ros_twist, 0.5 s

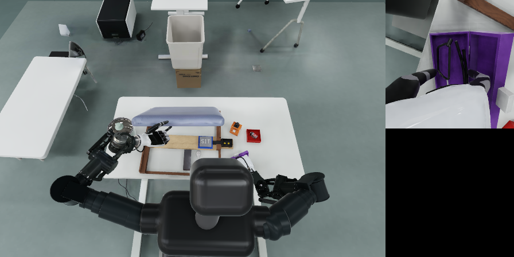R 338 -198 38, 1 0 -100, 91 41 1, 45, tips 9 148 167, 7 208 172, -6 152 121, -27 157 118, -48 161 114. L 415 180 374, 75 -61 25, 19 -16 -97, 61, tips 38 115 191, 41 188 195, 43 128 145, 61 132 143, 79 133 137. Camera -109 29 1241, 50 3 -86, 4 -100 -1

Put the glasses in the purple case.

right_twist: {linear: {x: 0.008, y: 0.003, z: -0.007}, angular: {x: 0.00, y: -0.01, z: 0.00}}
right_gripper: {position: 0.000}
right_thumb: {thumb_x: 0.000, thumb_y: 0.000, thumb_z: 0.000}
right_index: {index_x: 0.000, index_y: 0.000, index_z: 0.000}
right_middle: {middle_x: 0.000, middle_y: 0.000, middle_z: 0.000}
right_ring: {ring_x: 0.000, ring_y: 0.000, ring_z: 0.000}
right_little: {little_x: 0.000, little_y: 0.000, little_z: 0.000}
left_twist: {linear: {x: 0.000, y: 0.000, z: 0.000}, angular: {x: 0.00, y: 0.00, z: 0.00}}
left_gripper: {position: 0.065}
left_thumb: {thumb_x: 0.000, thumb_y: 0.000, thumb_z: 0.000}
left_index: {index_x: 0.000, index_y: 0.000, index_z: 0.000}
left_middle: {middle_x: 0.000, middle_y: 0.000, middle_z: 0.000}
left_ring: {ring_x: 0.000, ring_y: 0.000, ring_z: 0.000}
left_little: {little_x: 0.000, little_y: 0.000, little_z: 0.000}
